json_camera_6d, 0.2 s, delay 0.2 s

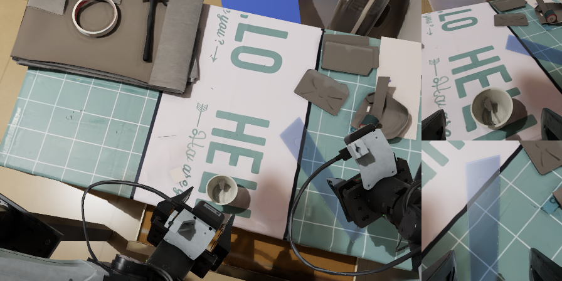R 223 56 680, -27 -25 93, 87 -48 12, 58. L -4 105 653, 49 -61 62, 84 53 -13, 75. Camera 767, 0 -24 -97
{"right": {"position": [0.223, 0.056, 0.680], "rotation": [-0.416, -0.843, -0.342, 0.869, -0.479, 0.125], "gripper": 0.058}, "left": {"position": [-0.004, 0.105, 0.653], "rotation": [0.255, -0.582, -0.772, 0.836, 0.534, -0.126], "gripper": 0.075}}

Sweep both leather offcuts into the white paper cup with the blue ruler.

{"right": {"position": [0.222, 0.057, 0.682], "rotation": [-0.412, -0.844, -0.344, 0.869, -0.477, 0.129], "gripper": 0.059}, "left": {"position": [-0.004, 0.105, 0.653], "rotation": [0.257, -0.581, -0.772, 0.836, 0.534, -0.124], "gripper": 0.075}}
